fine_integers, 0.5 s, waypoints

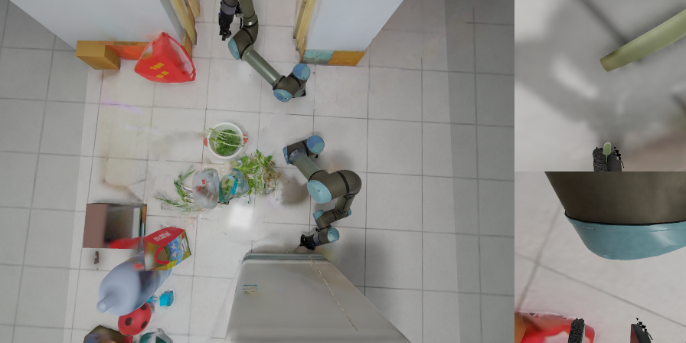R 460 -477 336, 34 6 -94, -21 98 -1, 32. L 166 896 24, 50 35 -79, -57 82 0, 3. Camera 402 437 1446, -1 -7 -100, -99 17 0
45975,-47657,33639,-2948,27749,369,3234,16582,89586,2361,-7442,23868,2601,265

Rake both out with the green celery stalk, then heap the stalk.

46010,-47561,33723,-3006,27747,429,3186,19789,90567,2361,-10187,23032,3515,0
